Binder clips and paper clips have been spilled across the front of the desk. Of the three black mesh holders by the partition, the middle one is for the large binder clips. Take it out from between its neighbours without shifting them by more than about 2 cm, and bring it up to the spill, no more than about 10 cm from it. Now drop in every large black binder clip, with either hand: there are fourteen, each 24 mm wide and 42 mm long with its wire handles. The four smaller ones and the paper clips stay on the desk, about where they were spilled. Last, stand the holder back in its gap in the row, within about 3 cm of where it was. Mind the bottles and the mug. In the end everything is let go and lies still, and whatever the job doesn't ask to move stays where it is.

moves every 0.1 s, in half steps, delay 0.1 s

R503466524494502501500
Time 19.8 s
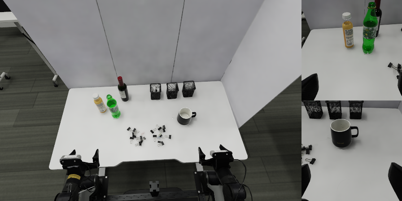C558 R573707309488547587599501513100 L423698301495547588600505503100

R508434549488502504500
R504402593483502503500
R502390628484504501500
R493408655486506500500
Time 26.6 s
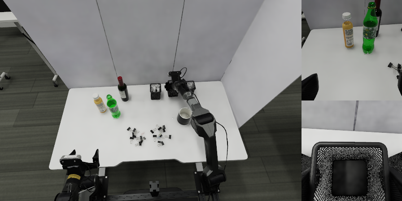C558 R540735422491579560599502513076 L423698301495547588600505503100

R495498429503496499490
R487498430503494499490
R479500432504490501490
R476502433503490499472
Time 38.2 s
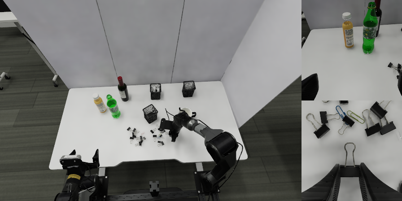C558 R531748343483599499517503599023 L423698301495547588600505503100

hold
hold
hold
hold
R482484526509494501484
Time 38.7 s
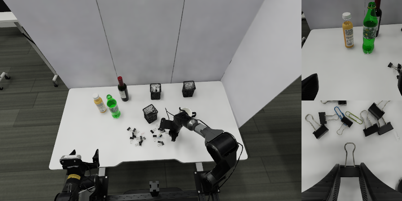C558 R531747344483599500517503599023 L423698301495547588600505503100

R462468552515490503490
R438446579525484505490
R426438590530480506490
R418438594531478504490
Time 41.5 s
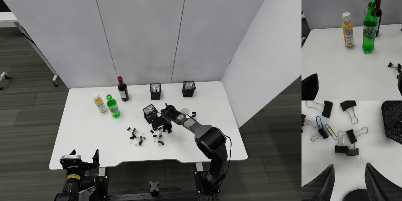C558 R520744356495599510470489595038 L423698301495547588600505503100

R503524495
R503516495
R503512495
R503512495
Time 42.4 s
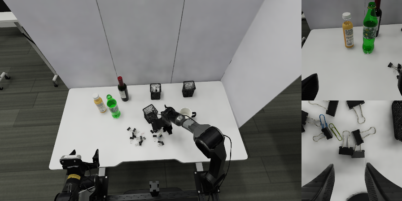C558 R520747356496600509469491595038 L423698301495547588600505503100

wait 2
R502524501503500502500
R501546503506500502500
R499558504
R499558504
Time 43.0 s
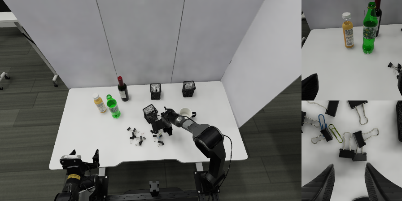C558 R521752355495599510468489594038 L423698301495547588600505503100

R498544503
R498534503
R498522503
R499516502
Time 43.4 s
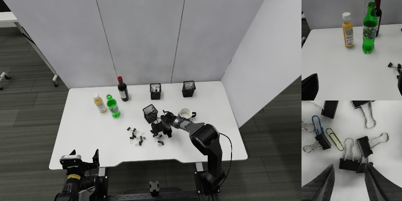C558 R521759356495599511468488594038 L423698301495547588600505503100

R499510502
R500506500
R500504500500502500478
R502502501500502500478
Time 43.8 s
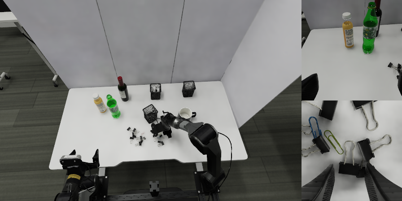C558 R521760356495599511468488594029 L423698301495547588600505503100

R502500501500500500487
R500500500500500500492
R500500500500500500492
R500500500500500500492
R500488500
R500476500
R500448500
R500422500
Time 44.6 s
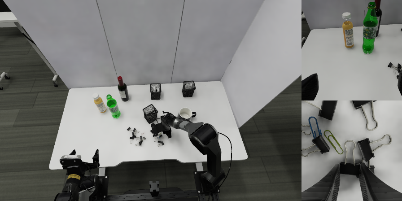C558 R521759356496599511469488594024 L423698301495547588600505503100

R499412502
R497418501
R496444499
R496466499
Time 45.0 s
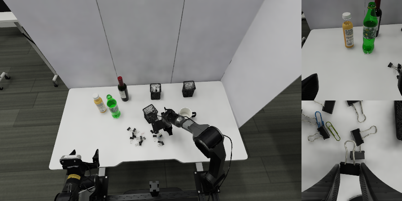C558 R521749356496599512468487594024 L423698301495547588600505503100

R494480498
R494484498
R493484500
R494484501
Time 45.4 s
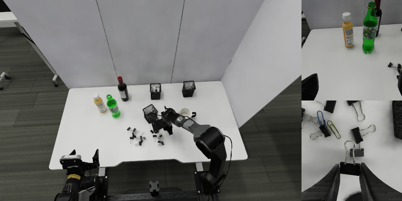C558 R521747356496599512468488594024 L423698301495547588600505503100

R494488501
R497492501
hold
hold
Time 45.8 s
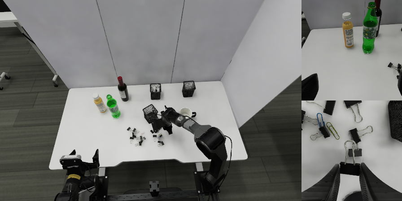C558 R521745356495599512468487594024 L423698301495547588600505503100

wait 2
R485474519507498507490
R467446538513494513490
R447418563520490521490
R434406578525488524490
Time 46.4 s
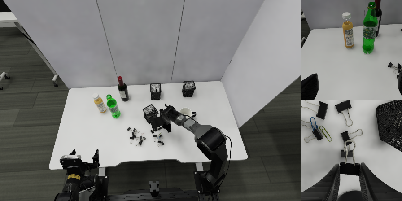C558 R515738361488598517466480592024 L423698301495547588600505503100

R439430575522490520490
R448462569516492516490
R449504571510494510490
R443526580510496510490
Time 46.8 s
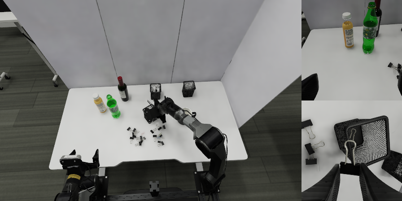C558 R506728371478594526464467587024 L423698301495547588600505503100

R459532564507498507490
R477530540504500505490
R492522522502502504514
R498514513503502502509
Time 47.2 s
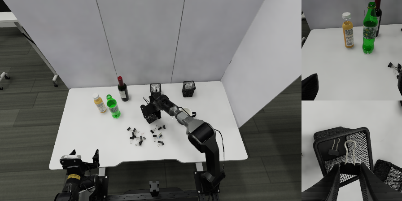C558 R499732379475593528463464586027 L423698301495547588600505503100

R501506513503502502505
R503506509
R505498503
R507488500
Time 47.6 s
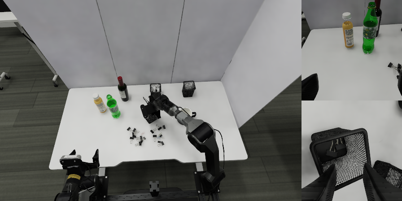C558 R499732380474592529463463585034 L423698301495547588600505503100

R520486470493500500500
R531484441487498498500
R544504411478494497504
R549522397473492496500
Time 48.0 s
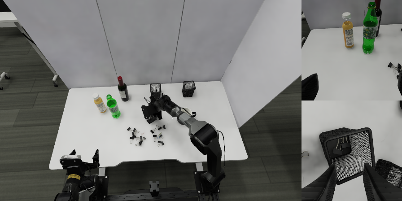C558 R501729374473593525462466586034 L423698301495547588600505503100

R552546385466490496500
R555560380462488496500
R559566375459488496500
R558568373458488498500
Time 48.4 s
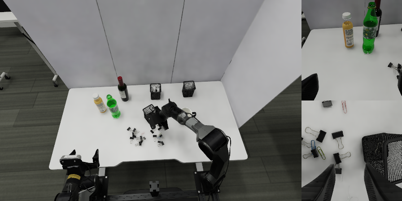C558 R509735355474596507456482588037 L423698301495547588600505503100

R551556387463490501500
R543546399467492502500
R529542437478496500500
R517542468488500499500
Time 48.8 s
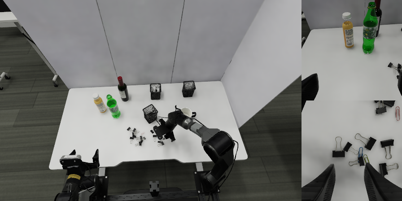C558 R516743338474596487451499587037 L423698301495547588600505503100

R510530490
R507524497
R507518500
R508516498
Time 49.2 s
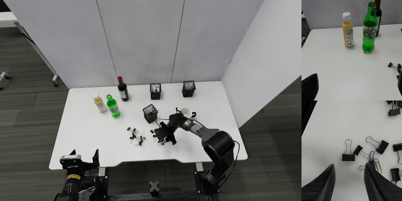C558 R516746335473595484450501587037 L423698301495547588600505503100

R508516498
R508516498
R507514497
R503508499
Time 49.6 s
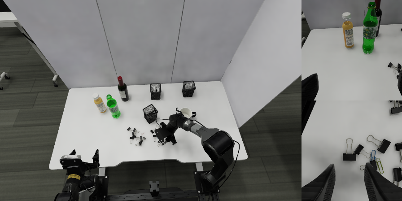C558 R517747335474595483451502587037 L423698301495547588600505503100

hold
hold
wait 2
R494518498
R489540498
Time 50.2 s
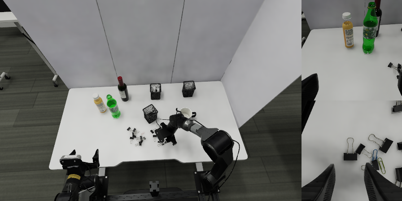C558 R517748335474595483451502587037 L423698301495547588600505503100

R491548496
R493548495
R495538497
R495534497
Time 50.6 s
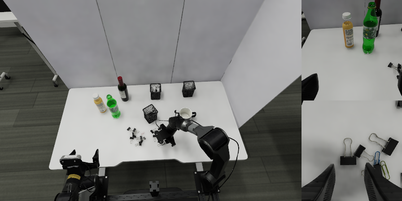C558 R517756335474595484452502588037 L423698301495547588600505503100

R496528495
R496524495
R496518495
R496516495
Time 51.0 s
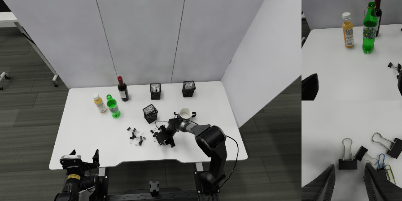C558 R517760335474595484452502588037 L423698301495547588600505503100

R498512496
R498508496
R498504496500498500479
R499502494500498500479
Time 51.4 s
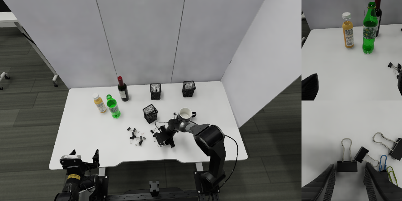C558 R517762335474595484452502588028 L423698301495547588600505503100

R499500494500498500488
R499500494500498500493
R499500494500498500493
R499500494500498500493
R499488494
R499474494
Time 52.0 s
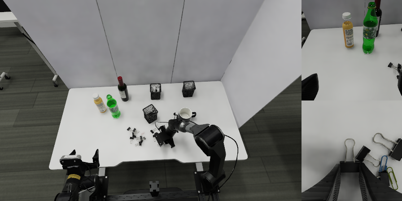C558 R516762335473595484452501588023 L423698301495547588600505503100

R499448497
R501426498
R501418503
R499422504
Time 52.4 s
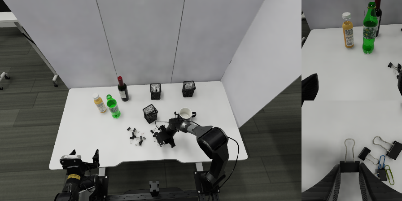C558 R516755334473595483452502588023 L423698301495547588600505503100

R499446504
R499468504
R499484504
R498488506
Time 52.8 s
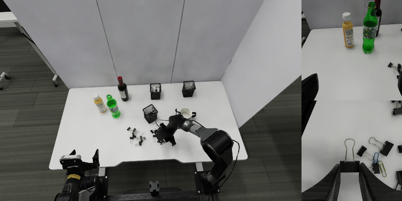C558 R516749334474595483451502587023 L423698301495547588600505503100

R498486506
R498488506
R499492504
hold
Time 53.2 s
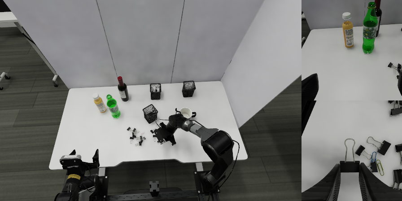C558 R516747334474595484451502587023 L423698301495547588600505503100

hold
hold
R488486528503522499484
R479470556508544498490
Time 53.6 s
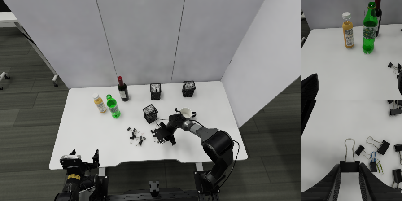C558 R516746335473595484453501588023 L423698301495547588600505503100

R464448587512572501490
R458438604514588505490
R454432616512596511490
R453434621513598513490
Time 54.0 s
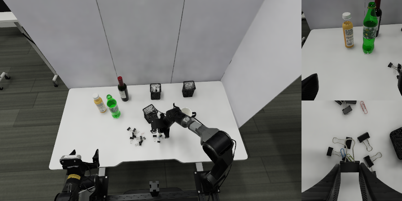C558 R511737348470595501488495599023 L423698301495547588600505503100

R459454610510584514490
R463474596509570511490
R462504595508558510504
R459526603509554508500
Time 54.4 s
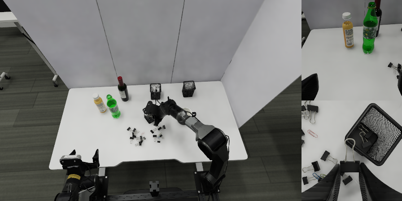C558 R505729366470593523538489592023 L423698301495547588600505503100

R467534579505536506490
R479534549505520503490
R488524521503506502514
R491514513503502502510
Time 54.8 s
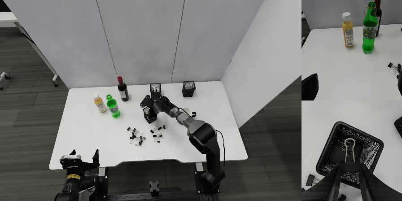C558 R502734375473592529552489585025 L423698301495547588600505503100

R493504510503500502507
R494500508
R494490501503502502500
R497482491502504501500
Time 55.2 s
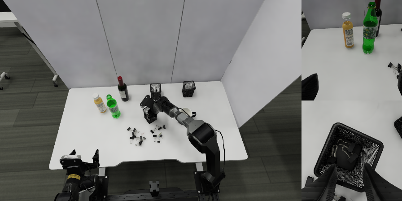C558 R502734375473592529553489584033 L423698301495547588600505503100

R498482460498522503500
R504484435493538503500
R508500418491552503500
R512512419488558504500
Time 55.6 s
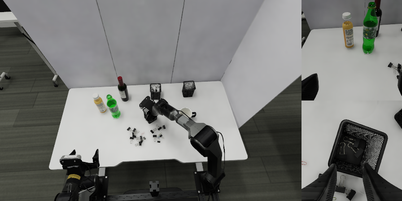C558 R502731368476592531563490577033 L423698301495547588600505503100

R514532420487568505500
R516544421484578506500
R517556422485586504500
R518562425488590504500
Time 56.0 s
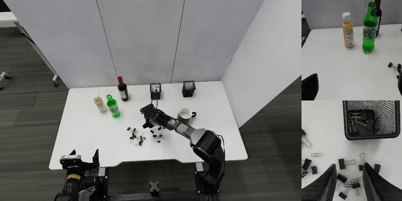C558 R503735354486594532588497547033 L423698301495547588600505503100

R519556438491580503500
R520552446494570501500
R515552467496544499500
R511554484498522496500
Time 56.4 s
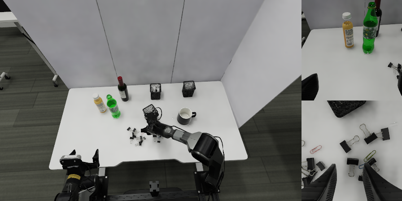C558 R505742342497595531600501505033 L423698301495547588600505503100

R509542494498506496500
R504528498
R503516499
R503514499
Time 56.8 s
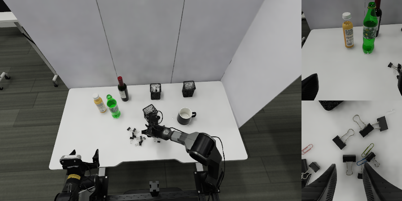C558 R506746340501595531600499498033 L423698301495547588600505503100

R503514499
R503514499
R503512499
R500508500
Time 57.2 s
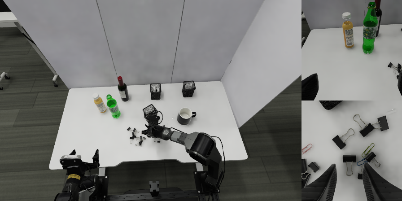C558 R506747340501595530600499499033 L423698301495547588600505503100

hold
hold
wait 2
R502520508
R501538516
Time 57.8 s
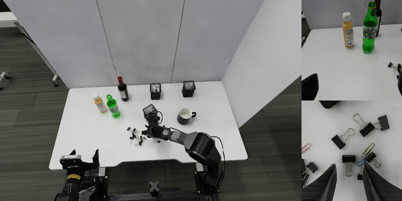C558 R506748340501595530600499500033 L423698301495547588600505503100

R501548513
R503548509
R504540505
R502534504
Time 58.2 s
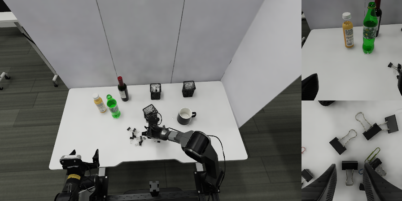C558 R506756342501595530600498501033 L423698301495547588600505503100

R502526504
R502524504
R503518502
R503516502
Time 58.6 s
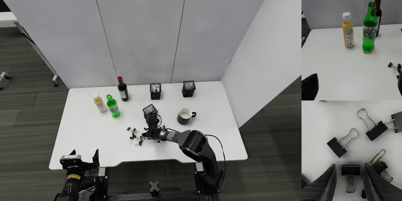C558 R506760342501595530600499501033 L423698301495547588600505503100

R503512502
R503508502
R503504502500502500483
R506502502500502500483
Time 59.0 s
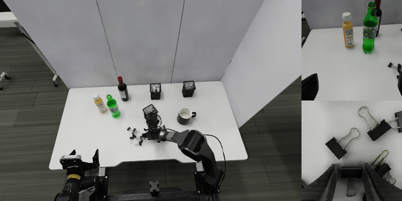C558 R506762342501595531600499501026 L423698301495547588600505503100

R506500502500502500490
R504500501500502500493
R504500501500502500493
R504500501500502500493
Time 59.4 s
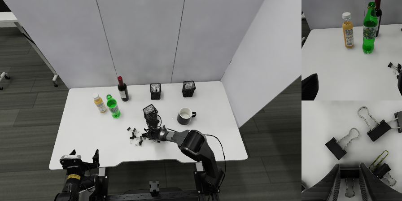C558 R506762342501595531600499500023 L423698301495547588600505503100

R504488501
R503476499
R501448498
R498424499
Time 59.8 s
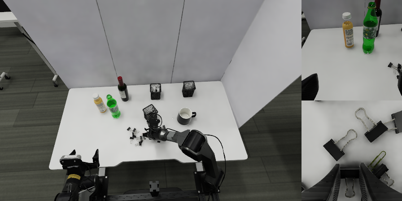C558 R507761342501595531600499499023 L423698301495547588600505503100

R496416499
R493418500
R493444500
R494466498
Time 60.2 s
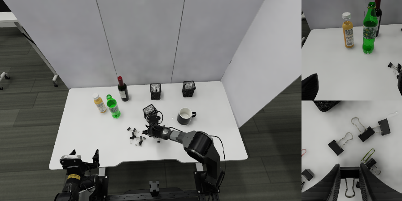C558 R507749342502595531600499499023 L423698301495547588600505503100

R492482497
R491486499
R491486499
R491486499
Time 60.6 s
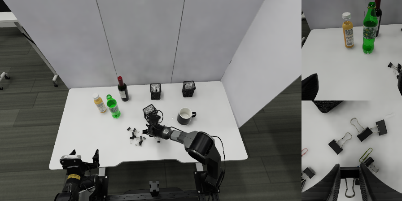C558 R507749342502595531600498499023 L423698301495547588600505503100

R491486499
R493490500
R496496499
hold
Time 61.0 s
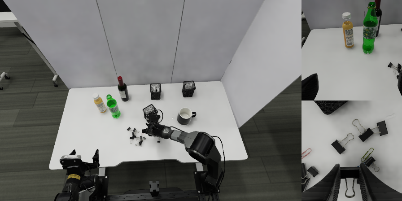C558 R506747342501595531600499499023 L423698301495547588600505503100

hold
hold
R491474528501488506484
R481446555502478511490
R474416591506466516490
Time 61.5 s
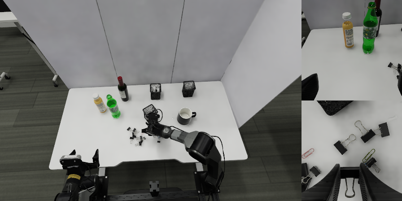C558 R505745344498595531600501503023 L423698301495547588600505503100

R473400613509458518490
R476422612510460517490
R480452600508466513490
R479500597506472509504
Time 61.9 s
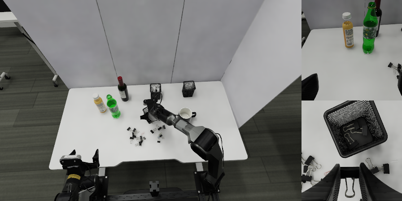C558 R500729365479592534596512525023 L423698301495547588600505503100

R479530602504474508500
R486542577502482504490
R490540549502492504490
R492526522503498502514
